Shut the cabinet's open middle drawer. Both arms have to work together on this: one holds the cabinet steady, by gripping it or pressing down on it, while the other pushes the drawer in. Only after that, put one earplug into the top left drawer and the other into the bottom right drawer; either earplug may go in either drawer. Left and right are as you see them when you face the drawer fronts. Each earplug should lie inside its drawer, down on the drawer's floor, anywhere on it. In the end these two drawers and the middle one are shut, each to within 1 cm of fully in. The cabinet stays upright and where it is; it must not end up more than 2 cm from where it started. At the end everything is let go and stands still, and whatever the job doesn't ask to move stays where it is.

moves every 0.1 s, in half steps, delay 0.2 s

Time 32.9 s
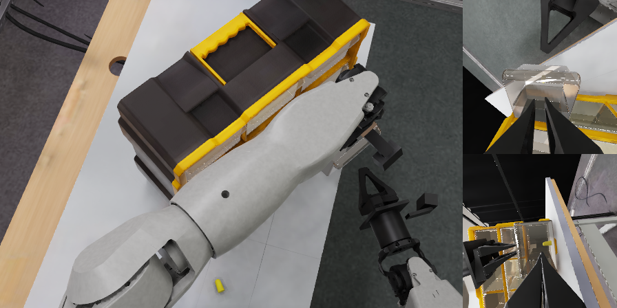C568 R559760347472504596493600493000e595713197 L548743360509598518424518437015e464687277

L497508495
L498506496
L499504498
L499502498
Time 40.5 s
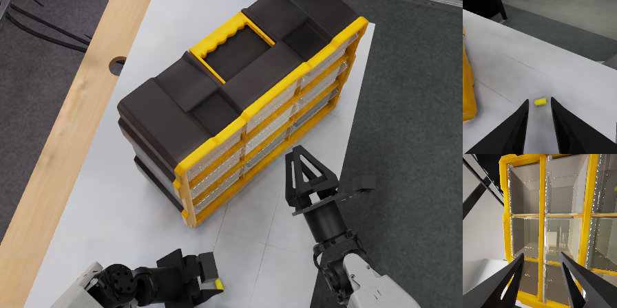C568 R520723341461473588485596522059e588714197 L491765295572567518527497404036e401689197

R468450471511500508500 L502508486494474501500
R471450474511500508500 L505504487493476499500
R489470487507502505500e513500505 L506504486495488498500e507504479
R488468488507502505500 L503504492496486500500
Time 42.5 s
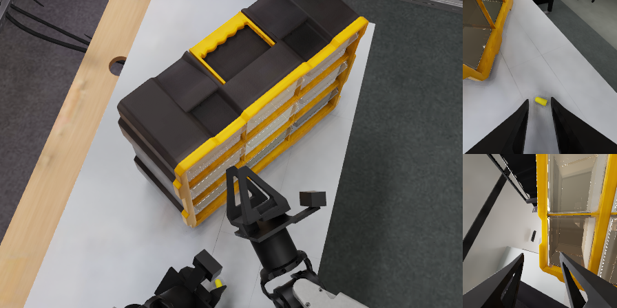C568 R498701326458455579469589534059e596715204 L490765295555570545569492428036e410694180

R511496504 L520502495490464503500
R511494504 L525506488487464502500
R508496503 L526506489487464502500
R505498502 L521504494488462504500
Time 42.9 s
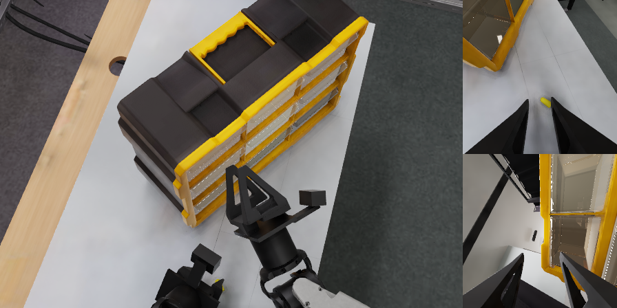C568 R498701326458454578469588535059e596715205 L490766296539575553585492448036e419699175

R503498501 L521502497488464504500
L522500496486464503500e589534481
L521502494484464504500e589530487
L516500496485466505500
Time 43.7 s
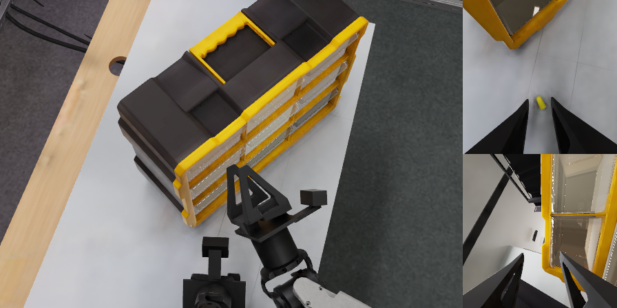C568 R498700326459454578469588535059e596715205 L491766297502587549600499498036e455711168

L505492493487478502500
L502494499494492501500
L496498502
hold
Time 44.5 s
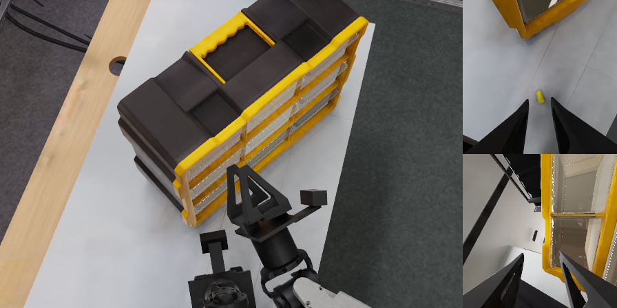C568 R498700326459454578469588535059e596715205 L491765295493592539599501515036e466714170

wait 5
L500514500
L499526503
L499524503
L495520503
L497516504
L497514504
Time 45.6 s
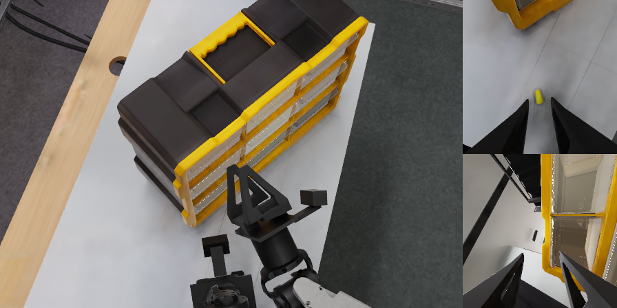C568 R498700326459454578469588536059e596715205 L492770294494592538599501515036e465714170

L497516504
L497514504
L497514504
L497514504
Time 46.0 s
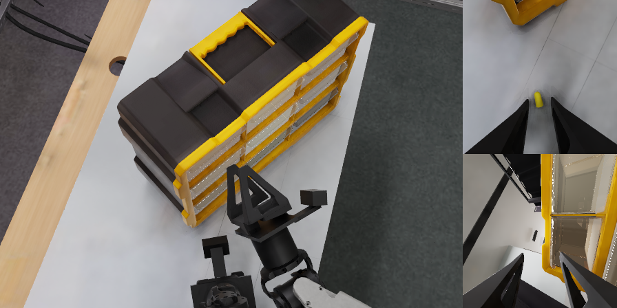C568 R498700326459454578469588536059e596715205 L492773294494592538599500515036e464714170

L497508504
L497502504e508500498
L496504502
hold
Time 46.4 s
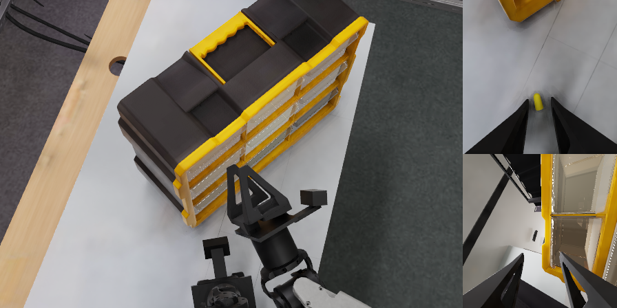C568 R498700326459454578469588536059e596715205 L492774295494592539599501514036e463714171

hold
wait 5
L497500499500492500500
L496498500500484500500
L499500498500486500472
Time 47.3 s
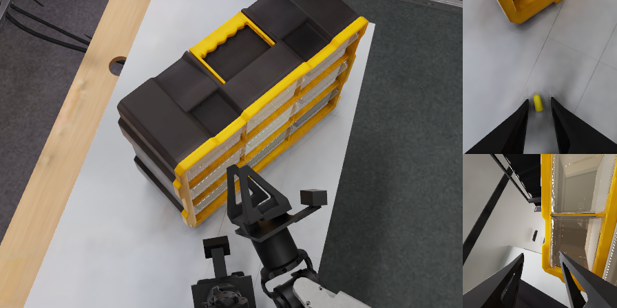C568 R498700326459454578469588536059e596715205 L492774295493592539599500516036e465714170

L504500498500496500472
L508498498501500497484
L506498499
L508498498
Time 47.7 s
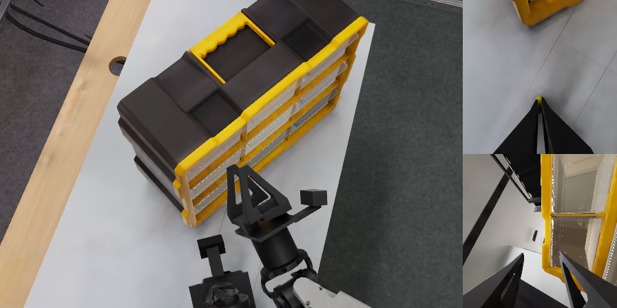C568 R498700326459454578469588536059e596715205 L490774296489592539597503522005e469714170

L508498498
L505498497
L504500498
hold
hold
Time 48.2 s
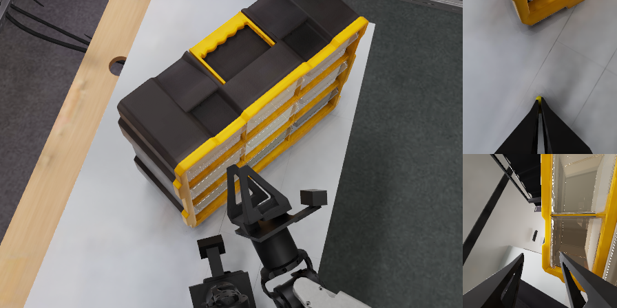C568 R498700326459454578469588536059e595715205 L490774295490592539597501523005e469714170

hold
R492496515500502500500 L500488500
R484492530 L500480500
R482488536500502500500 L494468501
R486490529 L489462505
R489496519 L486464507e525500497
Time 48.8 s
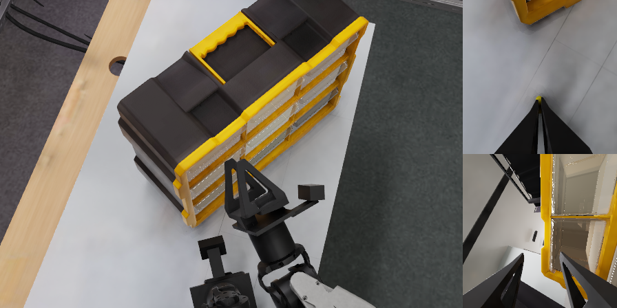C568 R497699330459454579469588536059e594716207 L491772294491592538598501522005e470714169

R490500516498502501500 L488472508e528500497
R492502511 L497480504
R494494505 L499488503
R496490502 L497494504
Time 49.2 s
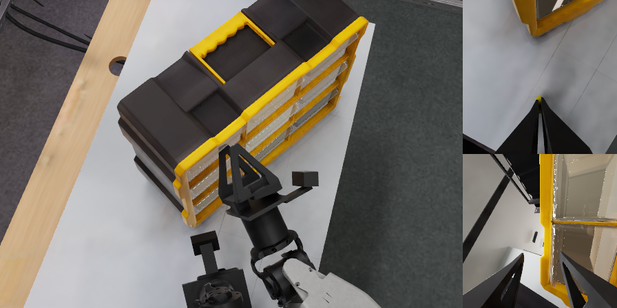C568 R495698333460453579469588536059e591717210 L489766295491592538597501522005e472714168

R496486502 L496498502
R498482501 L496498502
R497482499 L495498503
R497490499 L496498502
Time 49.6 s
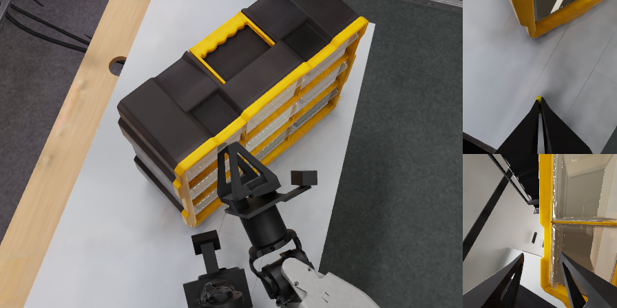C568 R495696334461454580469588535059e590717210 L489766295491592538597501522005e472714168

R499492498
R499494498
R500494500
R499492498
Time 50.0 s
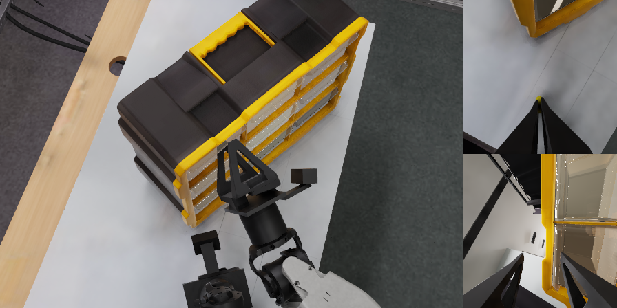C568 R495696334460455580470589535060e591717210 L489766295490592538597501522005e470714168

R499492498
R502494499
R500494500
R500494500
R500494500
R500496500
R500496500
R500496500
R500496500
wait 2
R507498492502498499500 L479478503504504498500
R516496483 L458458505506506499500
R516496479502498499500 L449456505507506501500
R520498472504496498500 L440456510508506503500
R523498471504494498500 L448450512507508501500
R525498465504492498500 L451442513509508500500
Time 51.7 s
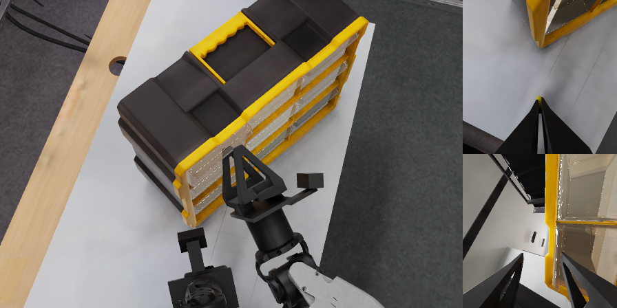C568 R498696331459455579470589535060e595716208 L481758296493590542598499520005e460712168

R517498476 L461464511506504504500
R517498476 L467464510504506500500e435486512
R522498473502496499500 L471454514505508497500e417480521
R528498466502494499500 L457440517507510501500
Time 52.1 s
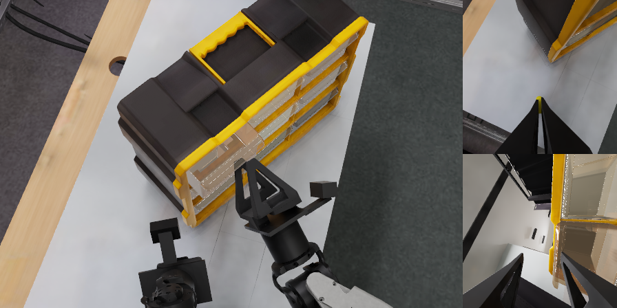C568 R501696326456454577470589535060e602714205 L474749298496589546599496516005e446710170

R517496476502494499500 L456456519506504504500
R517496476502494499500 L469458518505506502500e432478525
R522498473e523486475 L481450516503510496500e415468531
R527496464504494498500e531482469 L463438520504510500500
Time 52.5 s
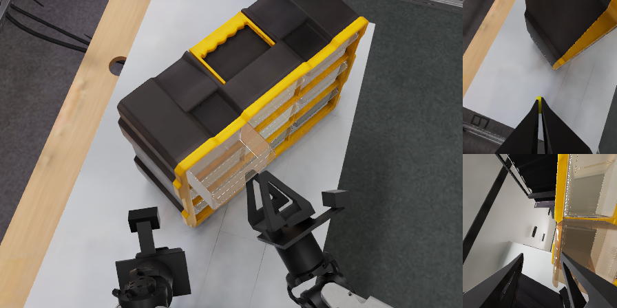C568 R505696321453454575470589535060e608712202 L468739302499587550599495511005e433706173

R519496475 L456452524507504505500
R512496483 L473454522505506502500e429466533
R511496486502496499500 L492452515501512497500e419458540
R513496482 L472432525504512500500e409448545
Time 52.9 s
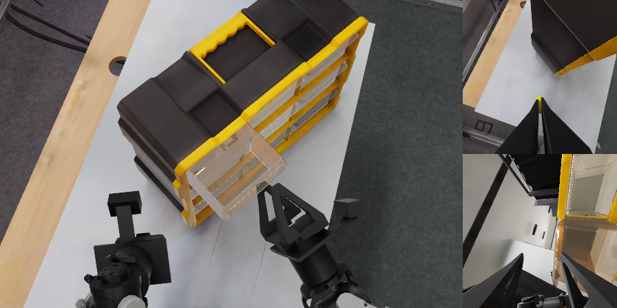C568 R509696317450454573470589535060e612710199 L464730305503586552600494505005e420701179

R509496487 L458442532508504507500
R504506494 L478450527506506504500
R499518498 L498450519501512497500e443458542
R500526500 L496434524501516497500e420438555
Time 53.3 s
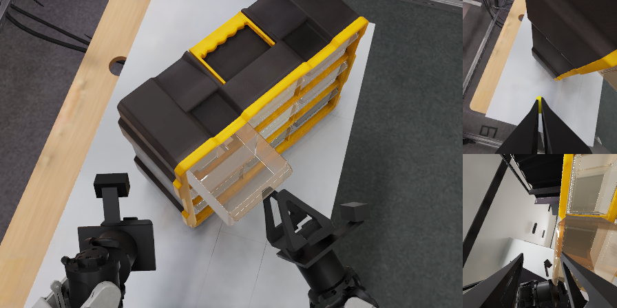C568 R511696315449454572470589536060e614709198 L459719310505584554600495499005e407693186

R498524501 L476444528504508504500e426438545
R511526486495500498500 L476438532507506505500
R525528470494500496500 L499440525501512502500
R535530458494500496500 L516434523499518498500e442436564
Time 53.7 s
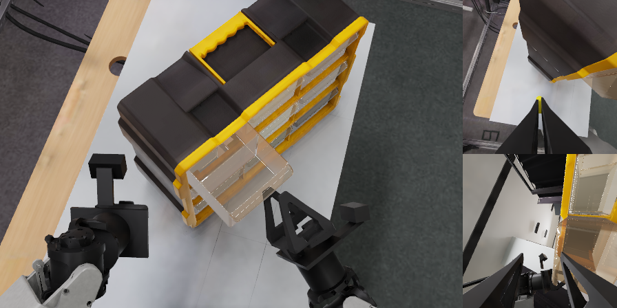C568 R511696314450450571469587538060e615708197 L457709314509584554600495492005e397685194

R523540471485500492460 L516424532500520500500e434420579
R508546489477500485460e515482468 L515412539502520504500e435412590
R504542498475500486460 L527410540501524502500e441408601
R504544503471500483475 L551414535496528502500e448402615
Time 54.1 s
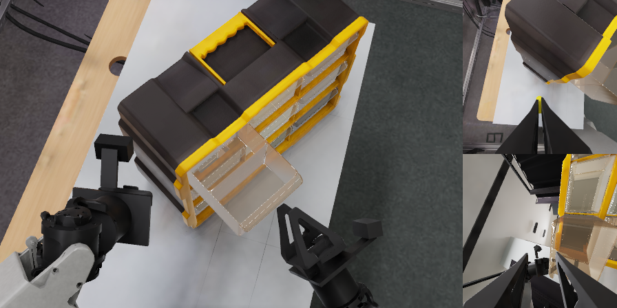C568 R515700309448457574472590533024e619705192 L462700316516584551598492481005e391678203

R498552501467500478494 L565412537495530503500e451392631
R500538500478500486500 L555424531495526503500e453392617
R499540503477500485500 L569426531493530504500e460388631
R495548512467502478500 L581432529491532504500e470384647
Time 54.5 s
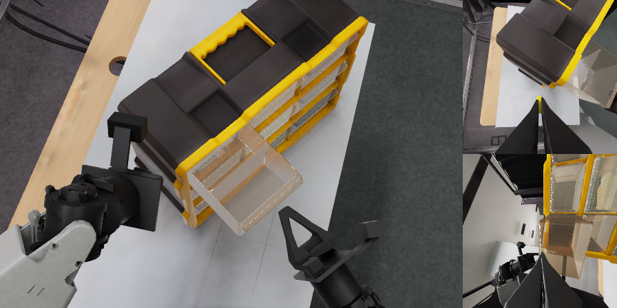C568 R515703310444473578481596520000e620703190 L469694319522585549596491472005e386671213

R487544506464504477500 L599442525487536506500e478378663
R479538497468504480500 L614450524487540509500e489374677
R486532494479502488500 L626464520483542511500e501370691
R493520495490502498500e485500487 L639476518480546514500e514366705
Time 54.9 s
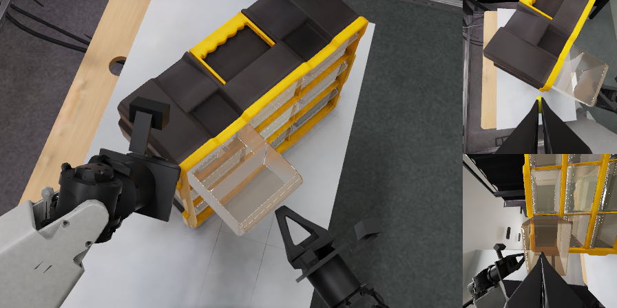C568 R513710312444498583496600499000e620703190 L475690320525586545593491465005e384664223

R501520497495502498500e489498487 L623480515482540513500e513366688
R503524496494500496500 L622494511480542519500e522368688
R502526495492500497500 L614504510479540521500e530366686
R503526496492500497500 L607512509480540523500e533366680
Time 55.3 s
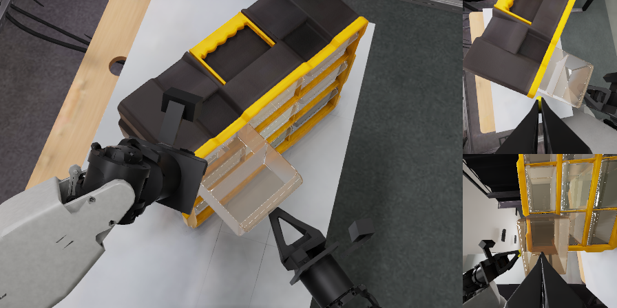C568 R511709312444499583496600499000e618704189 L485689321528588538589490456005e385658235

R503518496 L593512508482534522500e532368663
R501514497 L578518508483532524500e534370650
R499508498 L563522509485530523500e534374637
R499504498 L549522509487526524500e533378622
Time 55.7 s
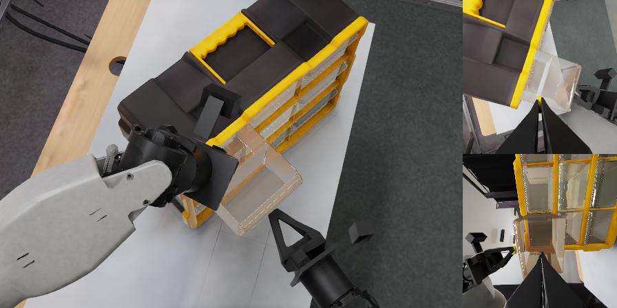C568 R512711312444501583497600497000e618703189 L494691321528591530585491447005e387651247

L538524510488522521500e531384607
L529520510490520521500e531392594
L521518512492516520500e529402582
L515514513495514516500e527412569
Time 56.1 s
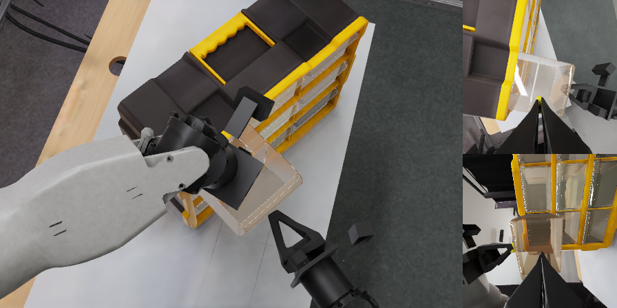C568 R512711311444502583497600496000e618703188 L500695320524594522580494440005e390640259

L511508513496510511500e520426550
L504498513501504506500e512452528
L501490515
L501494506
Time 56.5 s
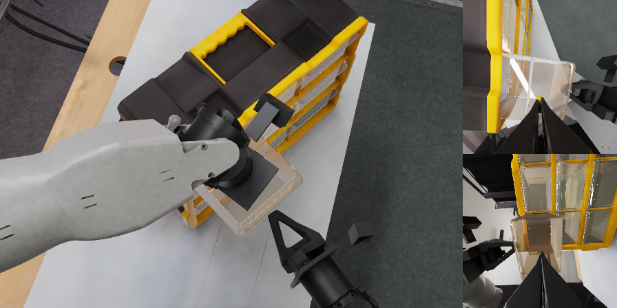C568 R511711311444502583497600496000e618703188 L502697321518597518575498434005e393629268

hold
L496502502
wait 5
L511524490496504502500
L521548479495508503500
L518564482493510504500
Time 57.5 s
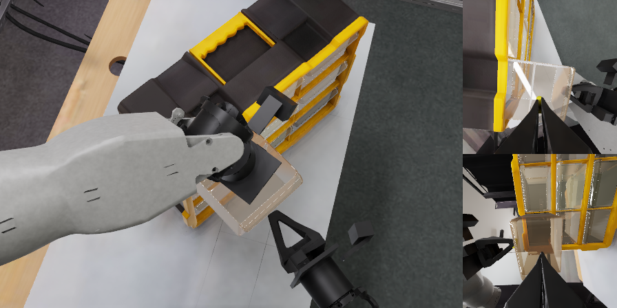C568 R511711311444502583497600496000e618703188 L502697322518597518576498435005e394629269

L516562488490512503500e523522520
L507558501491510504500e521510521
L504552507496510504500
L508526507499508503513
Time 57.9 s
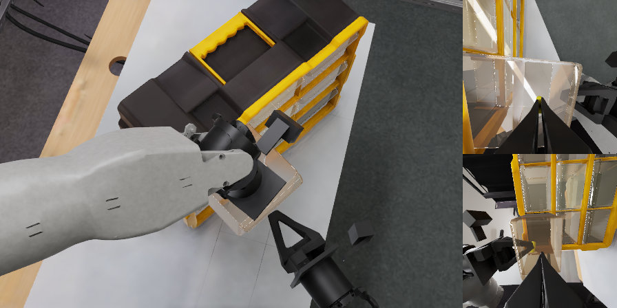C568 R511711311444502583497600496000e618703188 L504711318517598509572494431005e397633271

L506506504501504502513
L504496503501502502507
L503494501
L503496501
